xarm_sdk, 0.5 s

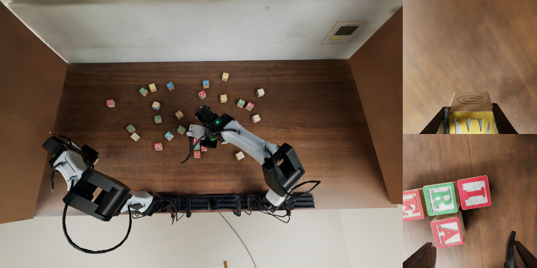R 278 35 75, 2 25 -97, 99 -14 -1, 54. L 193 543 80, 12 21 -97, 85 -53 -1, 30. Camera 38 53 933, 30 0 -95, -1 -100 0
right.set_servo_cartesian([278.2, 35.0, 75.2, -179.2, -14.5, 82.0])
right.set_gripper_position(464)
left.set_servo_cartesian([192.9, 542.9, 79.7, -179.5, -13.8, 57.9])
left.set_gripper_position(254)

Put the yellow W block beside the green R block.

right.set_servo_cartesian([355.5, -3.1, 90.1, -179.5, -14.4, 56.6])
right.set_gripper_position(468)
left.set_servo_cartesian([211.3, 466.3, 110.0, -179.3, -15.6, 47.0])
left.set_gripper_position(0)
